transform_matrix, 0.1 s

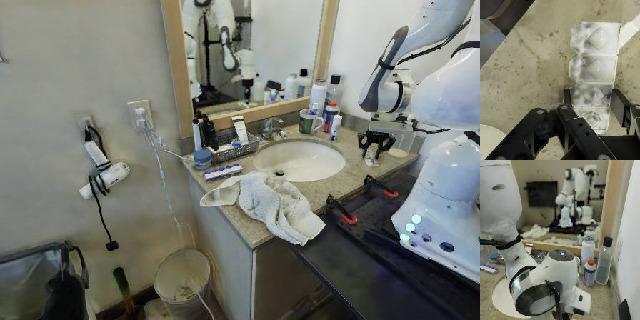R 319 -306 11, 1 -1 -100, 75 66 0, 45. Camera -104 622 498, 72 -46 -51, -54 -84 0
matrix: -0.661 0.750 0.005 0.319 0.750 0.661 -0.008 -0.306 -0.009 -0.001 -1.000 0.011; gripper: 0.045

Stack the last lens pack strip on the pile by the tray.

matrix: -0.661 0.751 -0.004 0.316 0.751 0.661 -0.001 -0.303 0.001 -0.004 -1.000 0.016; gripper: 0.005
